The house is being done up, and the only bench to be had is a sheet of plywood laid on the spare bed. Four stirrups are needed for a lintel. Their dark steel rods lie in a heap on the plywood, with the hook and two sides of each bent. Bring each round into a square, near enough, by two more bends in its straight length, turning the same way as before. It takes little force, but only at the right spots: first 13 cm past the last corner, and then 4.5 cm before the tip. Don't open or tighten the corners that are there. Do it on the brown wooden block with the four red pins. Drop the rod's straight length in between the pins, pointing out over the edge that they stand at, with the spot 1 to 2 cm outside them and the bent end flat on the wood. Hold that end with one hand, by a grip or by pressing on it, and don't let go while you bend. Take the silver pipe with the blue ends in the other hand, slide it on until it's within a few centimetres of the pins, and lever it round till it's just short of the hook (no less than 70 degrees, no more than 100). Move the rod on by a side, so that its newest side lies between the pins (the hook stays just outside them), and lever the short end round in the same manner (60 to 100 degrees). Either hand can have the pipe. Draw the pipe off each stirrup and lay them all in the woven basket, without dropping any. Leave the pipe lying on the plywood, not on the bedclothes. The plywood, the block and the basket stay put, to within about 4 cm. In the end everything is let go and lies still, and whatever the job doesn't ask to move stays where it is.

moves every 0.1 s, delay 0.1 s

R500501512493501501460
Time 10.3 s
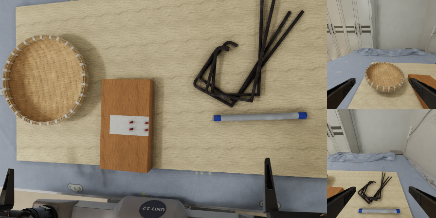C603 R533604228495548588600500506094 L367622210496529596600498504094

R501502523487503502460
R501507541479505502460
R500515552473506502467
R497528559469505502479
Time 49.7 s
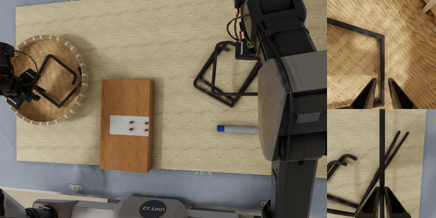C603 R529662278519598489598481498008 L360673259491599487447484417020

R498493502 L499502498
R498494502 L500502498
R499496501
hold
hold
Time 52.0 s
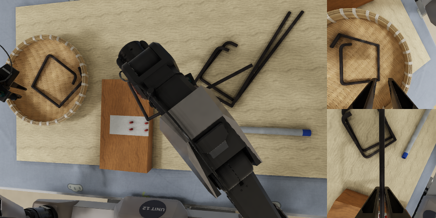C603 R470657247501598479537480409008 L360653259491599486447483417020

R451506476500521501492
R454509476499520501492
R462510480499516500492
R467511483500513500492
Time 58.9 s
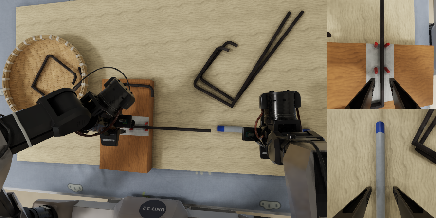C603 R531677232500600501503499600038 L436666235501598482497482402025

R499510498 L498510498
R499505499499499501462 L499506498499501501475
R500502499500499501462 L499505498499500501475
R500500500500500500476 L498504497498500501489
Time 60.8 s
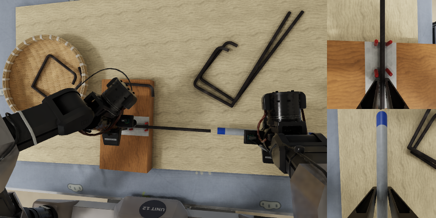C603 R531668231500600499503501600018 L436667235500598482497482402008

L499501499
L499501499
L499502499
L499502499
L499501498
R495501498 L499501498
R490502496500501501490 L499502499
R483502497 L499502499
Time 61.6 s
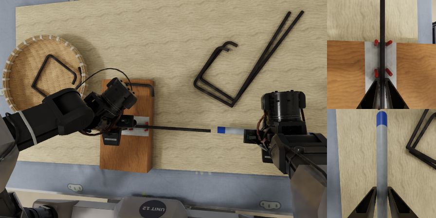C603 R530668231500600499505501600018 L436667235500598482497482402008

R480501499 L499501498
R472501501 L499501498
R464501502 L499501499
R454501502 L499502499
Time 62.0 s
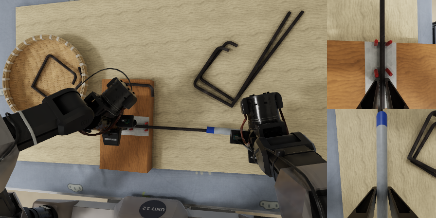C603 R520668231500600499506501600018 L436667235500598482497482402008

R447501502 L499502499
R445501502500497501490 L499501499
R446502502500497501490 L499501498
R454502502 L499502498
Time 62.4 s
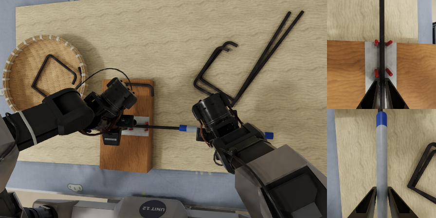C603 R503668232500600500506500600018 L436667235500598482497482402008

R460502501 L499502498
R472502501 L499501498
R480502500 L499501498
R491502506500493500490 L499502498
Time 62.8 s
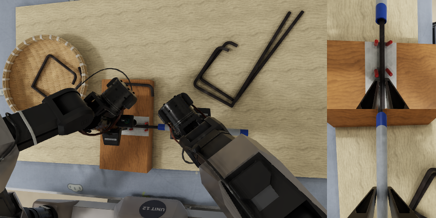C603 R490668233499600500505500600018 L436667235500598482497482402008

R496501511501487500490 L499502499
R498501520502483500490 L499501499
R496501526503478500490 L499501498
R494501527503478501490 L499502499
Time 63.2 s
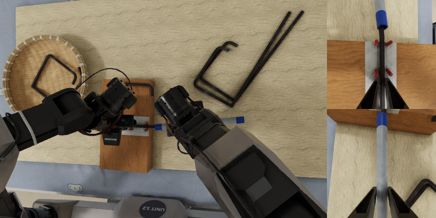C603 R488668240499600503481497598018 L436667235500598482498482402008

R493501527503478501490 L499501499
R490501526503477501490 L499501498
R488501525503477502490 L499502499
R486501524503477502490 L499502499
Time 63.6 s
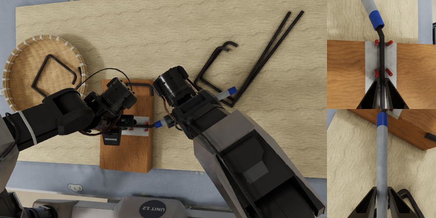C603 R484668250496600507450492586018 L436667235500598482498482402008

R484502523502477502490 L499501498
R482501521502477502490 L499501498
R480501520502477502490 L499502498
R478502518502476503490 L499501499
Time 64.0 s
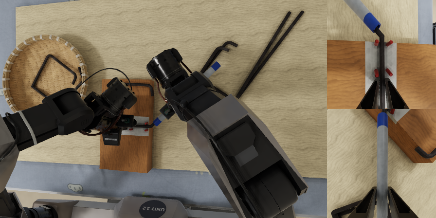C603 R477668259491599508426488566018 L436667235500598482498482402008

R477502516502476503490 L499501498
R477502513501477503490 L499501498
R476502511501478502490 L499502499
R478502508501481502490 L499502499
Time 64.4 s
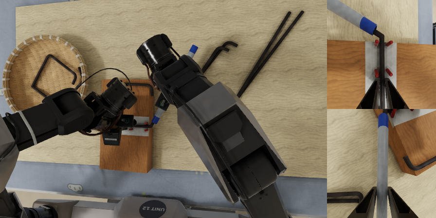C603 R469668265484599506410483539018 L436667235500598482498482402008

R480502505501483502490 L499501498
R485502503500488502490 L499501498
R488502501500491501490 L499501499
R492501500500495501490 L499502498
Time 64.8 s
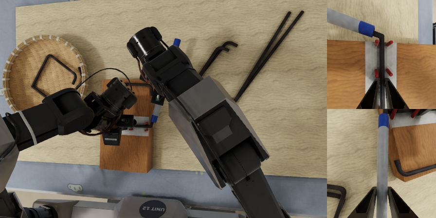C603 R464668267482598503405481524018 L436667235500598482498482402008

R495501499500497501490 L499502499
R496501498 L499501499
R496501498 L499501498
R496501498 L499501499
R496501498 L499501499
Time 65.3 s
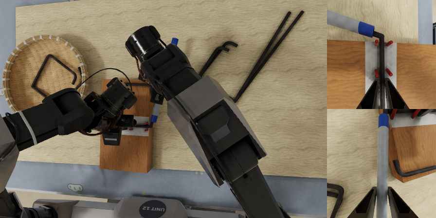C603 R463668267482598503405481523018 L436668235500598482498482402008

R497501498 L499501499
R498501498 L499502499
R498501498 L499502499
R498501498 L499501498
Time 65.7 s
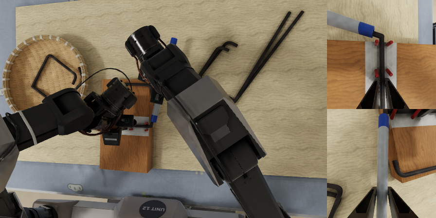C603 R463668267481598503404481522018 L436668235500598482498482402008

R499500498 L499501498
L499501498
L499501499
L499501499
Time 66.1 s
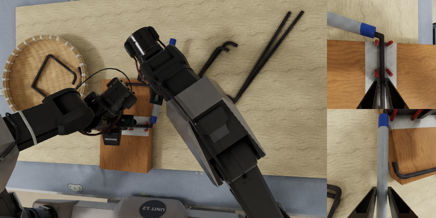C603 R463668266481598503404481521018 L436668235500598482498482402008

L499502499
R502494499500503500490 L499493499
R504488498499505500490 L499485498
R504481500500504500490 L499479499
R504477504 L500475502
R509480503502507500490 L499479502502506498493
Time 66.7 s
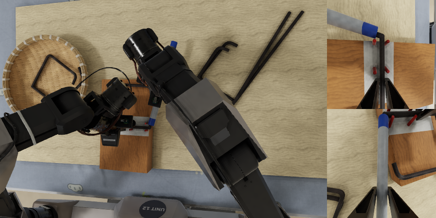C603 R463666264481598501405482525018 L435665234499598480497480402008

R515486501502513500490 L497485501502512498493
R523490496502519500490 L495490501502517499493
R528492494502523501490 L494491501501521499493
R530492490502525501490 L493491502501523498493
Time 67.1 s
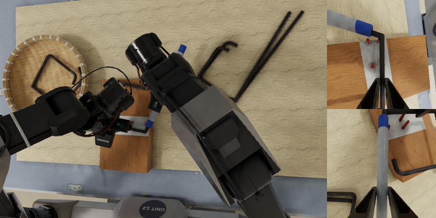C603 R467664261482598504411482541018 L433663234495598481478480404008

R531492490502526500490 L491492504501523498493
R528492487502526500490 L489492508502523498493
R526492485503526500490 L488491510502524498493
R524492482503526500490 L488491513502523498493
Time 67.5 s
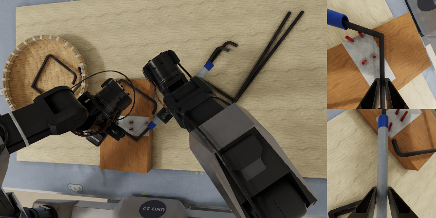C603 R478663254486598511435483574018 L428663235488598483442480421008

R521493480502526500490 L488490516502523498493
R516493478502525500490 L488490520502523498493
R513494477503525500490 L489490523502523498493
R510494477503524501490 L492491526502522498493
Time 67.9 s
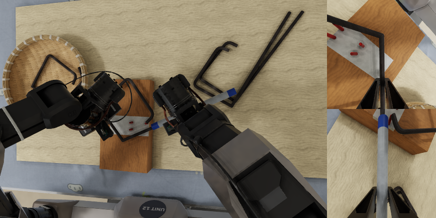C603 R485663244493598516466482592018 L422663241483598488418479447008

R509495477502522501490 L493492526502521498493
R506496481502519500490 L496492524502517498493
R504496484502516500490 L497491522502514498493
R502497490502511500490 L500491518502510498493
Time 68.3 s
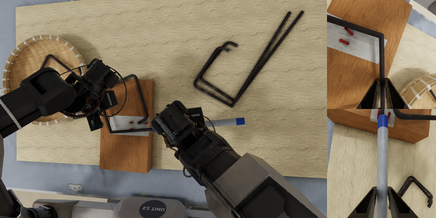C603 R488662235498598518493481598018 L420663250481598492406480473008

R502497494501508500490 L501492514502506498493
R501498499501505500490 L502492509502503498493
R502498501 L502491506503501498493
R502498503 L502490504503500498493
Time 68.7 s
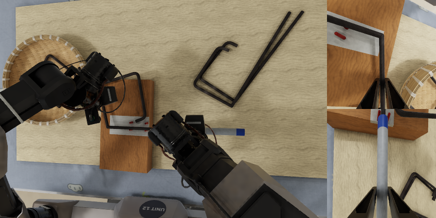C603 R488662232499598519498481598018 L419663252481598493405479478008

R502498503 L502490504502500498493
R502498503 L502490504502499498493
R502498503 L502491504503499498493
R501499503 L501492503
R501499502 L501494502
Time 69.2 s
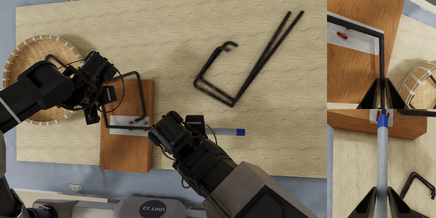C603 R488662233499598520499480598018 L419661253481598495404480478008

L501497501
L502499501
L501499500
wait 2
R500503500500501501490 L501502500
R499505499500502502490 L502504500501501499493
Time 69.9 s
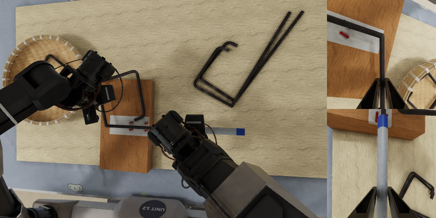C603 R487661233498598520500480598018 L419661253482598496404481477008

R499509498 L501508500
R500511499 L499510499
R501514499 L499513499
R501515500 L499514500
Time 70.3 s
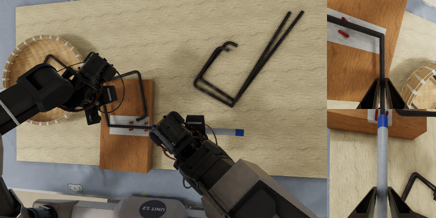C603 R487665233497598521502479598018 L420664253483599497404483477008

R501513499 L498513500
R501510499 L498510499
R501506505499493500490 L498506499
R501503512500487500490 L498504499
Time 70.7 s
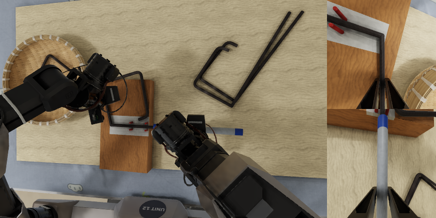C603 R487668233497598520499480598018 L420667253483598497404483478008

R500502521500483500490 L498502500
R497501526500479501490 L499502501
R494501529500477501490 L499501501
R492501528500477500490 L499501501
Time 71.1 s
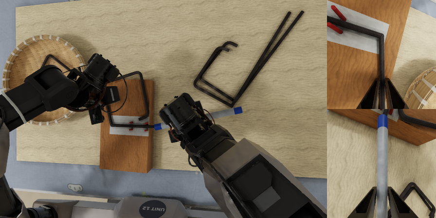C603 R487668243490598518470480593018 L420667253483599497404483477008

R488502526500476500490 L498502500
R486502526500476500490 L499501500
R484502524499476500490
R482502523499476500490
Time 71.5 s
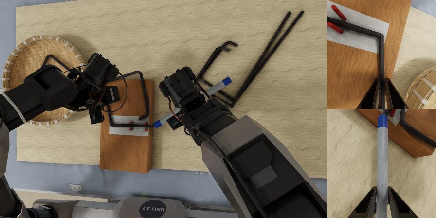C603 R482668252486598515443480580018 L420667253483599497404483477008

R480503521499476501490
R478503519499475501490
R476502517499475501490
R474502515500475500490
